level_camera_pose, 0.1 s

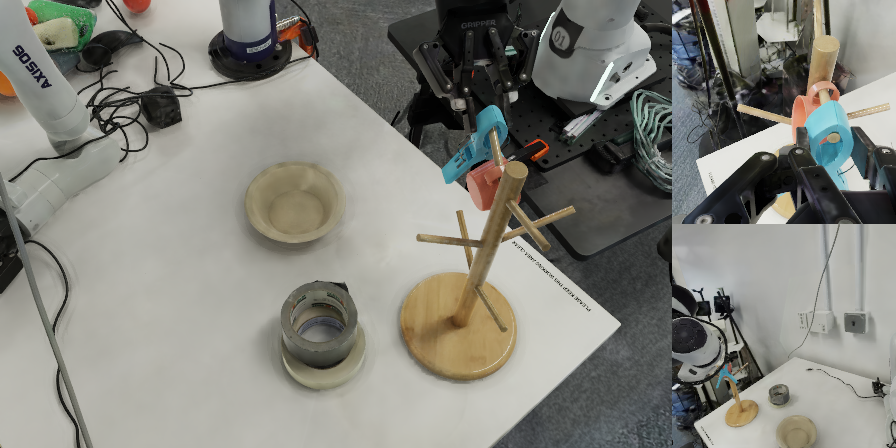R 166 496 475, 15 58 -80, -98 0 -19, 35. Camera 823, 0 83 56, 100 0 0
R541624369515558420402500481035

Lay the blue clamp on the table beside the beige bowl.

R541624368515558420402499480000
